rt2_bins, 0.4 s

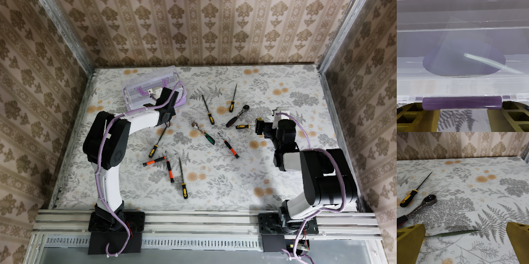R 384 -286 87, 91 0 -42, 0 -100 -1, 93. L 470 184 49, 64 27 -72, 38 -93 -1, 47. Camera -150 -38 954, 48 5 -87, 2 -100 -5

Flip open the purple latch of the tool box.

0 128 128 128 128 128 128 0 128 130 128 146 85 127 171
